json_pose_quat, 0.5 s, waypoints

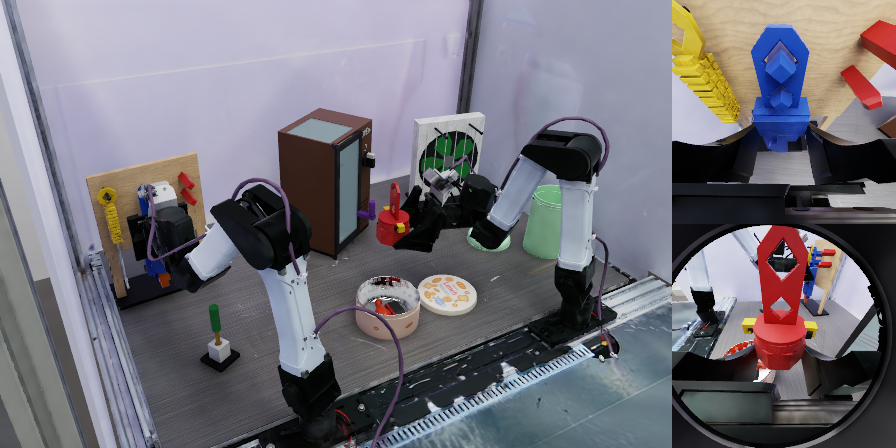R 274 -17 163, 16 98 11, 99 -16 4, 67. L 494 443 178, 100 3 -3, 3 -100 1, 64. Camera -624 606 853, 75 -40 -52, -47 -88 0
{"right": {"position": [0.274, -0.017, 0.163], "rotation": [0.471, -0.498, -0.443, -0.578], "gripper": 0.067}, "left": {"position": [0.494, 0.443, 0.178], "rotation": [0.009, -0.717, -0.013, -0.697], "gripper": 0.064}}

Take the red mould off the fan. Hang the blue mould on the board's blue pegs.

{"right": {"rotation": [0.469, -0.495, -0.444, -0.582], "gripper": 0.026}, "left": {"position": [0.505, 0.444, 0.177], "rotation": [0.011, -0.713, -0.013, -0.701], "gripper": 0.023}}
